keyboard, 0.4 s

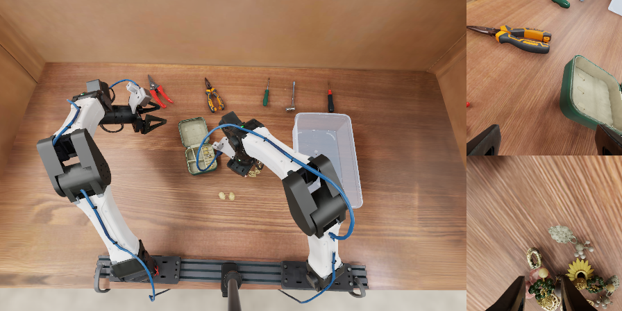R 34 828 289, 0 100 0, 56 0 83, 26. L -245 759 450, 82 48 31, 44 -18 -88, 68. Camera 857, 0 93 37, 100 0 0

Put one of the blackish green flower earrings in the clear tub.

R> x1 L> r2
